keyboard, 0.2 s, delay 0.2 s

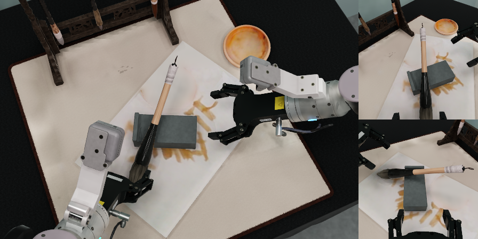R 67 726 296, -83 55 9, 8 -3 100, 72. L -93 722 196, 24 69 68, 94 1 -34, 72. Camera 812, 0 93 37, 100 0 0

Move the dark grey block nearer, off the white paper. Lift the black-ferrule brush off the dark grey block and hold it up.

R> a1 f2 s5 k1 q1 l1 L> d4 f1 s3 k1
